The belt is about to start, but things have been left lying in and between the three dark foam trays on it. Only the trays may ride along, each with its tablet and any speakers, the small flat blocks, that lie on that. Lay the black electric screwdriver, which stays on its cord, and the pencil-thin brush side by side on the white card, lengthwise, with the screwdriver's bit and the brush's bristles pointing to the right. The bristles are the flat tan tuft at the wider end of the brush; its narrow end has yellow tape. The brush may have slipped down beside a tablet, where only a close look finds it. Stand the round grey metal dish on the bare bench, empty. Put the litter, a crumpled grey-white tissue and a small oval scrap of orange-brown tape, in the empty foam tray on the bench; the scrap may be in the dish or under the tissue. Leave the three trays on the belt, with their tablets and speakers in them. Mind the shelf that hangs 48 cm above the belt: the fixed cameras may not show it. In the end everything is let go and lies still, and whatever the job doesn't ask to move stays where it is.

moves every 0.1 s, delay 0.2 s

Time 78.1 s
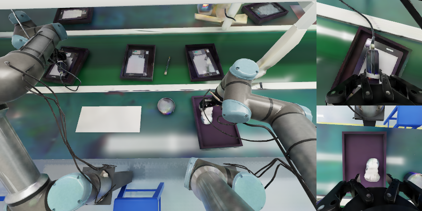C565 R563669318500600500400500493087 L330683410500600499403500475041

L500472502
L500472502
L500472502
L500472501
L500477501
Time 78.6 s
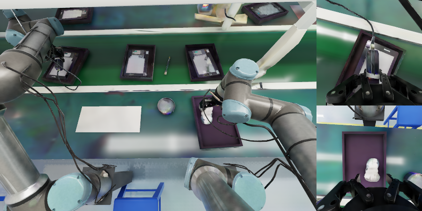C565 R563669318500600500400500493087 L330676410500600499403500475041

L500483501
L500488501
L500491501
L500492501
L500493501
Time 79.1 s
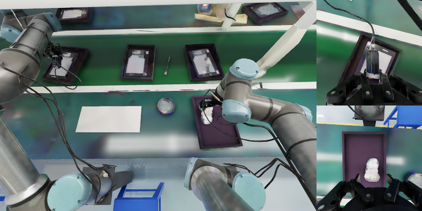C565 R563669318500600500400500493087 L330672410500600499403500475041

L500494501
L500496501
L500498501
hold
hold
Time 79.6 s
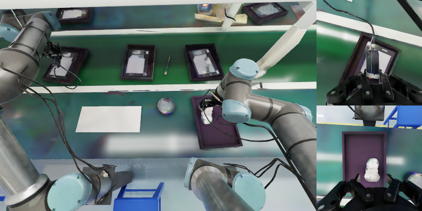C565 R563669318500600500400500493087 L330670410500600500403500475041

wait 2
L514501502500503500490
L550501506500512500490
L601501508500525500490
L655502503500539500490
L636501500500535500490
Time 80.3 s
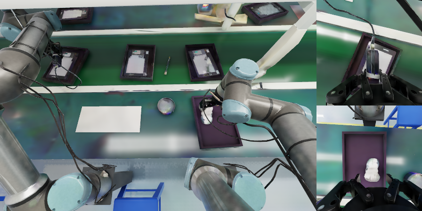C565 R563669318500600500400500493087 L334670411500600500402500478041

L602501497500526500490
L622503486500532500490
L647504472500540500490
L627504474500535500490
L640505461500539500490
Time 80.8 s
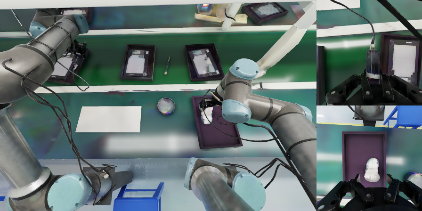C565 R563669318500600500400500493087 L372670412500600500401500511041

L600504468500529500490
L598505462500529500490
L579505465500524500490
L557504473500518500490
L536503481500512500490
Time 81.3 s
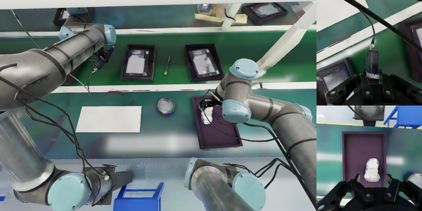C565 R563669318500600500400500493087 L409671404500600500411500546041

L519502489500507500490
L509502494500503500490
L504501497
L502501498
hold
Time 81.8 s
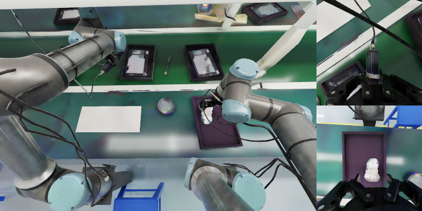C565 R563669318500600500400500493087 L421672398500600500417500556041

hold
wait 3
L500499497500501500490
L503496486500505500490
L508493470500510500490
L512489449500517500490
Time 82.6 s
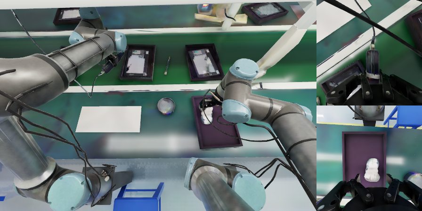C565 R563669318500600500400500493087 L421672398500600500418500557041

L515487428500524500490
L516487407500530500490
L514491390500534500490
L510496376500538500490
L504504367500540500490
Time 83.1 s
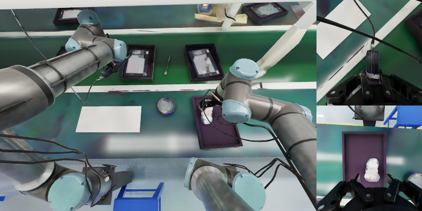C565 R563669318500600500400500493087 L425669381500600500430500571041

L500506396500531500490
L495513394500532500490
L490519395500532500490
L486525390500534500490
L482530392500534500490
